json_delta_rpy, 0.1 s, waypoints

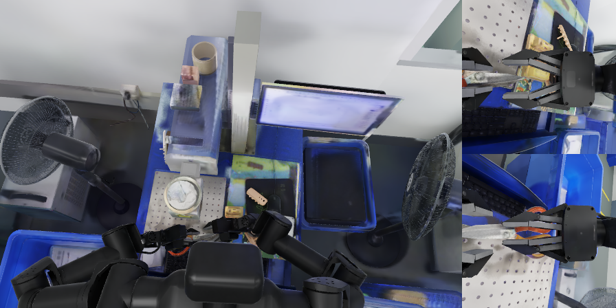R 216 76 68, -20 74 -64, 96 26 0, 45. L 203 125 70, 19 -72 -67, -97 -26 0, 21. Camera 50 -12 1362, 36 2 -93, 9 -100 1

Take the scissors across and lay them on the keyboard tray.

{"right": {"position": {"x": 0.7, "y": 2.6, "z": -2.7}, "rotation": {"roll": 0.0, "pitch": -0.2, "yaw": 0.0}, "grip": 0.00}, "left": {"position": {"x": -0.1, "y": 0.8, "z": 0.0}, "rotation": {"roll": 0.2, "pitch": 0.3, "yaw": 0.6}, "grip": 0.00}}
